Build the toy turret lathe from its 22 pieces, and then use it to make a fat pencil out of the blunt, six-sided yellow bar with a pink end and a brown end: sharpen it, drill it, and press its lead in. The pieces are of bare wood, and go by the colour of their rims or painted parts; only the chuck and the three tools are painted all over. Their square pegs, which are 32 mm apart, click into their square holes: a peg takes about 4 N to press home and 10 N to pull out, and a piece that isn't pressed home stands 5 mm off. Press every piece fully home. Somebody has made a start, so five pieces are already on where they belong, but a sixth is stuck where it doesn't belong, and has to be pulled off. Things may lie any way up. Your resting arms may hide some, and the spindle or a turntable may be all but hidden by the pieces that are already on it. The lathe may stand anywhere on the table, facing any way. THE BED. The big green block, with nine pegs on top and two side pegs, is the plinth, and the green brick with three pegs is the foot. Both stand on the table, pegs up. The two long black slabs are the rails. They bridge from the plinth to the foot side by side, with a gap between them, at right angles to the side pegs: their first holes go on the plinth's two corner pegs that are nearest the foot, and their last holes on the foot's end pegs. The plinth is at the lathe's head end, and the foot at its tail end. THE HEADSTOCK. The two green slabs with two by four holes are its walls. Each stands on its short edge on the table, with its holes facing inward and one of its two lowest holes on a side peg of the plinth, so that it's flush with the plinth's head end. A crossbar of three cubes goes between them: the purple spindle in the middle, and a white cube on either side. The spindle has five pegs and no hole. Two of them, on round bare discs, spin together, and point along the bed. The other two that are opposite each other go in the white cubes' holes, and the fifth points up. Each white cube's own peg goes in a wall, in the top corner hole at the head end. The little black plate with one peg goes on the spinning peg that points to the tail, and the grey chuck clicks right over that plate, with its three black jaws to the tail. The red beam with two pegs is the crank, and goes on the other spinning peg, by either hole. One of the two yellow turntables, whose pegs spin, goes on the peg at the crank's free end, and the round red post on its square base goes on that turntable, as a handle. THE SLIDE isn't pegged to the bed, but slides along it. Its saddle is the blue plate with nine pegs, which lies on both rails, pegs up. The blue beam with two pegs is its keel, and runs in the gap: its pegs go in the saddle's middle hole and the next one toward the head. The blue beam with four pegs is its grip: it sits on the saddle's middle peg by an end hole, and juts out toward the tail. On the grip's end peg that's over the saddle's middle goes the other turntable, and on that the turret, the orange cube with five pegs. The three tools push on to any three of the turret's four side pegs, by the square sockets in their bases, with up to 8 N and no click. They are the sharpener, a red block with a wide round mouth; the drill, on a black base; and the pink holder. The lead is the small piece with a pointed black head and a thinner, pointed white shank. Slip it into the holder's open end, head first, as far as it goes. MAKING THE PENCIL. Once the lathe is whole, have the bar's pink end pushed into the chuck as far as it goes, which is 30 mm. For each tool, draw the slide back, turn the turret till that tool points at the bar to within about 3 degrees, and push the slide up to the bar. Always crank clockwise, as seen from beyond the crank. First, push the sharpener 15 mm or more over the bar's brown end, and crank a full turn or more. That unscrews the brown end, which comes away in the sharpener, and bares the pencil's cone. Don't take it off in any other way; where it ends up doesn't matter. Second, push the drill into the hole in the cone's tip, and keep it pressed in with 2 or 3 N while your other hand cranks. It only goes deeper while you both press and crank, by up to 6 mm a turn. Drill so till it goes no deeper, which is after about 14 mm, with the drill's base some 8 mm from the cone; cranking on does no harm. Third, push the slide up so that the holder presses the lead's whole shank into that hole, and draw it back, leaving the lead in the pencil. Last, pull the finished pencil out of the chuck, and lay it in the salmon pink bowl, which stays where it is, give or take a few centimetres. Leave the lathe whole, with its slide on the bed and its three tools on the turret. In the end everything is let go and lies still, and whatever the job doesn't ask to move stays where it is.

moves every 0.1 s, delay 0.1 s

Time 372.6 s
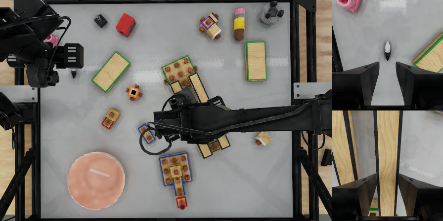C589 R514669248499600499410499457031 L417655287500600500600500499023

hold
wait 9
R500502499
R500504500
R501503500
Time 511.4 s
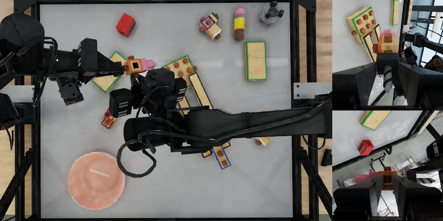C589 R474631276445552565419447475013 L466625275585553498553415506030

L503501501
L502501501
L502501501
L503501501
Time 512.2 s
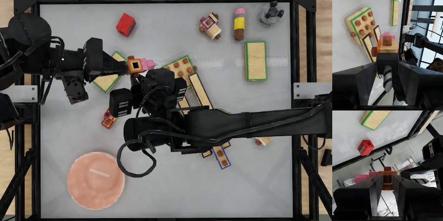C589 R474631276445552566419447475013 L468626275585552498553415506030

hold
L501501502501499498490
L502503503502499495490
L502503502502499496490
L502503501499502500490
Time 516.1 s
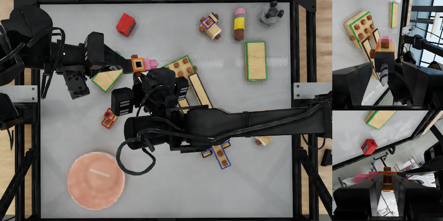C589 R476633277448553567417450475013 L468624279585553498553415505043

R501502501 L491488504
L494492502
L500492504501500502505
L504490505502500503505
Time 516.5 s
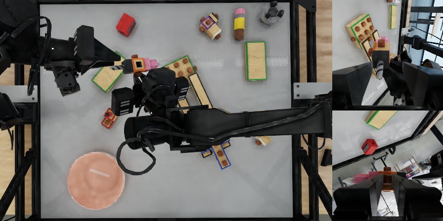C589 R476633277448553567417450475013 L466620280584554499554416504046

L504488507502500503500
L504489508502500503500
L504488508502500503500
L505488508502500503500
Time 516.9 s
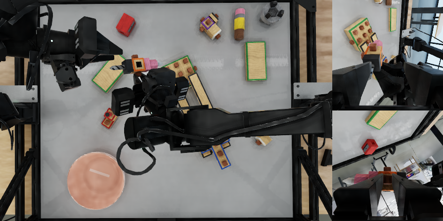C589 R476633277448553567417450475013 L467615283582558501558418501047

L504489508501500503500
L502494505
L502493505501500502500
L503491506502500503500
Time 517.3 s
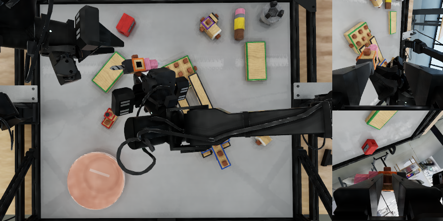C589 R476633277448553567417450475013 L468612285580560501560420501047

L504488507502500503500
L504488508502500503500
L504488508502501503500
L503488508502501504500
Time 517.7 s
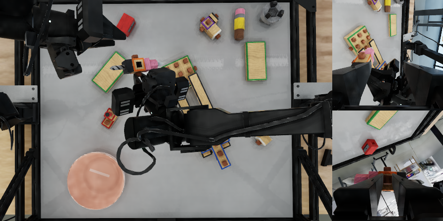C589 R476633277448553567417450475013 L470607288577563502563423498047

L502493505
L501493505501500503506
L502491507502500503506
L502489508502500504500
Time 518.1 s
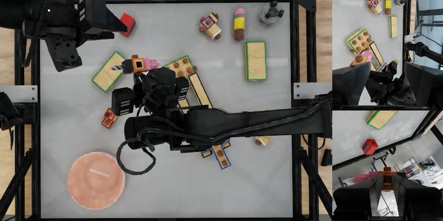C589 R476633277448553567417450475013 L471603291575567503567426496052

L502489508502501504500
L502489507502501504500
L502493506502500503500
L501494505501500503500
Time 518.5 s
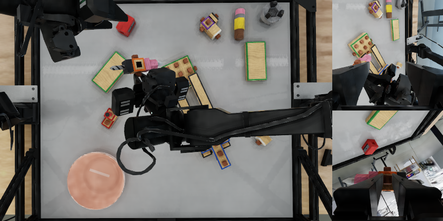C589 R476633277448553567417450475013 L471599293571570505570429493053

L500493505501501503500
L499492505502501503500
L500493505502501503500
L500494504501501503500
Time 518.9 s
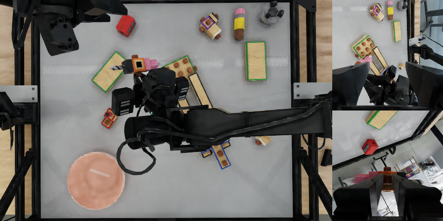C589 R476633277448553567417450475013 L471596295568573506573432491053

L499495504501501503500
L500496504
L500496503501500502500
L499496503
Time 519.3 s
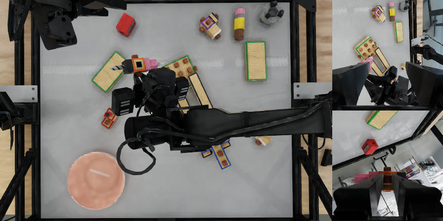C589 R476633277448553567417450475013 L471594297566575506575435489053

L499496503501501502500
L499496503501501503500
L498497503
L498497502501501502500
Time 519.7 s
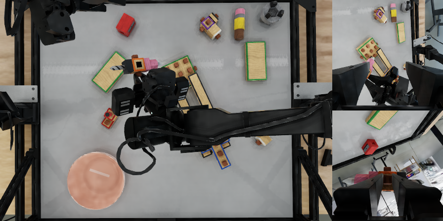C589 R476633277448553567417450475013 L471593298563577506577437488053

L499497502
L499497503501501502500
L499497503501500503500
L498497503501500503500
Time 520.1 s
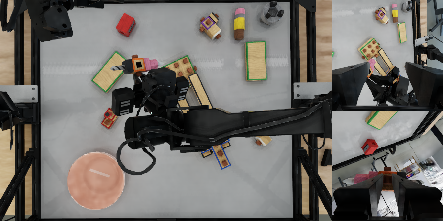C589 R476633277448553567417450475013 L470591299561579506579440487053

L498496503501501502500
L499498502
hold
hold
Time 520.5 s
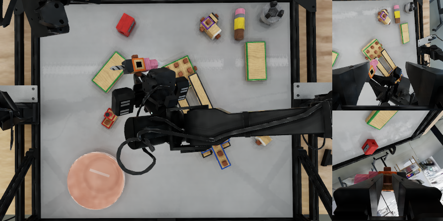C589 R476633277448553567417450475013 L470590299560580507580441485053

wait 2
L503510506501500503500
L508536521503503510500
L511571537505507519500
L507601548506511526500
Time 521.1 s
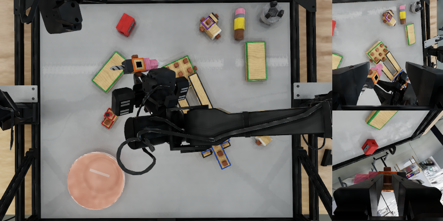C589 R476633277448553567417450475013 L472604307549587506586453480053

L497618549505514530500
L485623543502517531500
L476614531499518529500
L474591519498516523500
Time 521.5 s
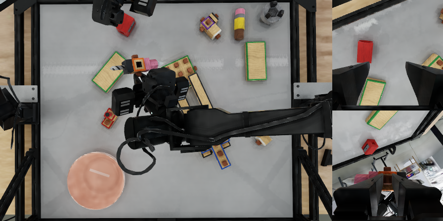C589 R476633277448553567417450475013 L467652324510599501591491458053

L481557510498510514500
L492522504499504505500
L498503501
hold
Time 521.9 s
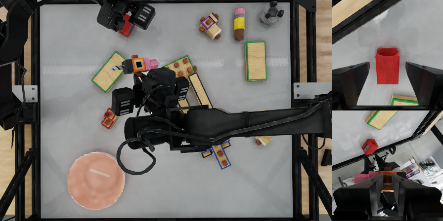C589 R476633277448553567417450475013 L462666326498600499587501451053

hold
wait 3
L500504500
L500507500
L500506500
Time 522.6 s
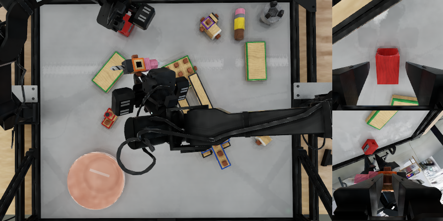C589 R476633277448553567417450475013 L462667326499600499587501451053

L500506500
L500506500
L500506500
L500506500
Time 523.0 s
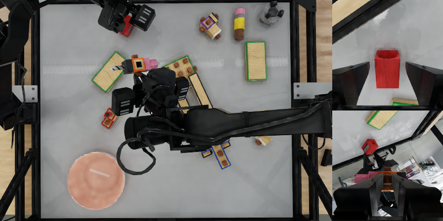C589 R476633277448553567417450475013 L462669326499600499587501451053

L500505500
L500505500
L500504500
L500504500
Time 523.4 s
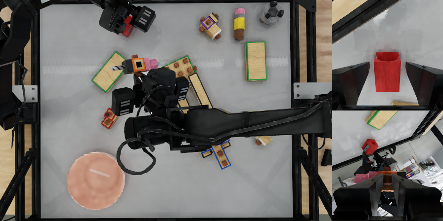C589 R476633277448553567417450475013 L462671326499600499587501451053

L500504500
L500506500
L500506500
L500506500
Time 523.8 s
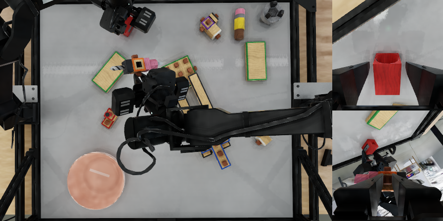C589 R476633277448553567417450475013 L462673326499600499587501451053

L500505500
L500505500
L500503500
hold
